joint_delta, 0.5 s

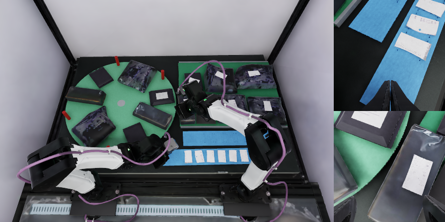R joints 34 98 65 -23 1 2, 356 -65 107, 47 29 -83, 53 -85 0, 68. L joints -62 79 27 6 -1 0, 156 6 61, 33 -61 -72, -88 -47 0, 0. Camera -166 -7 965, 51 2 -86, 2 -100 -2

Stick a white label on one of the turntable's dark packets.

R545377393512411385499
